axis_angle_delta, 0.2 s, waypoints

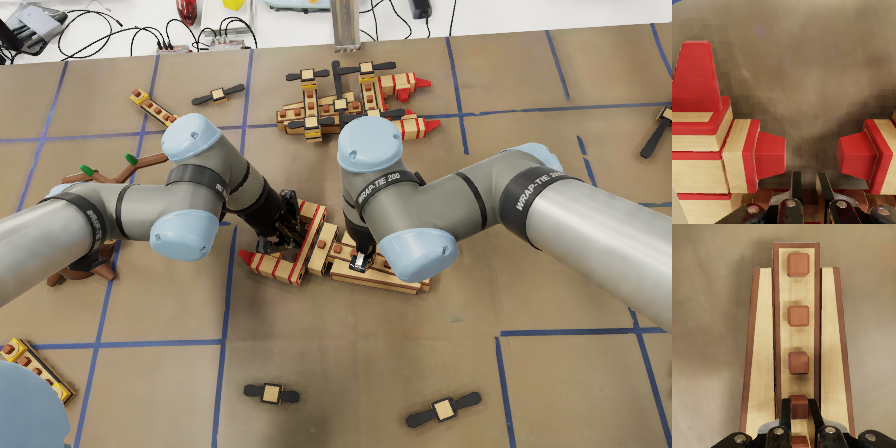R 445 -32 62, -9 1 -100, -94 34 8, 14. L 493 104 32, -14 -35 -93, 94 -34 -1, 13. Camera 181 -18 786, 41 5 -91, -2 -100 -7

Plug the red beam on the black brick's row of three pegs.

right position: 0.0 0.1 0.0; rotation: 0.93 -0.23 -0.30 0.3; gripper: 0.0
left position: -0.3 -0.7 0.0; rotation: 0.57 0.20 -0.80 0.5; gripper: 0.0
